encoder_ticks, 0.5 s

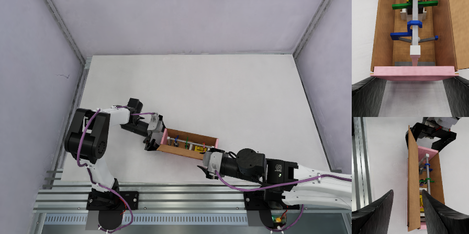R joints 76 38 28 -7 6 -21, 99 -35 184, 33 89 -32, 91 -21 36, 41. L joints -13 104 51 -37 66 90, 239 103 36, -21 -90 -39, -97 23 1, 78. Camera -167 21 946, 50 4 -87, 0 -100 -4
2911,2486,2365,1965,2113,1814,41,1896,3234,2631,1622,2804,3073,78

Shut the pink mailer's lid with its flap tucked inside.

2884,2483,2324,2009,2090,1808,34,1896,3234,2631,1622,2804,3073,68
